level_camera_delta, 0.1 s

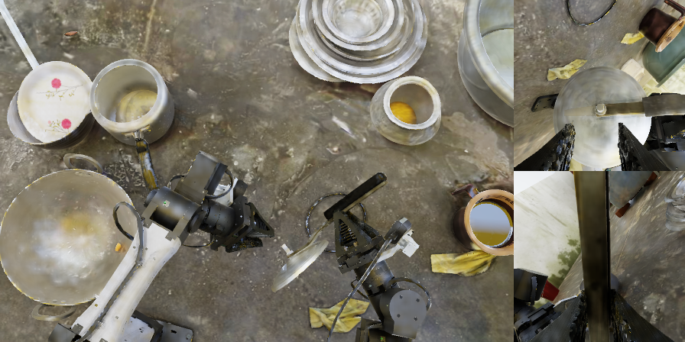R 155 812 109, -46 -3 89, 55 78 30, 20. L 12 873 77, 77 59 -24, 63 -65 44, 37. Camera 1095, 0 97 23, 100 0 0

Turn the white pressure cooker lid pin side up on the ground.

R500481495508499499480 L500498495499500499499
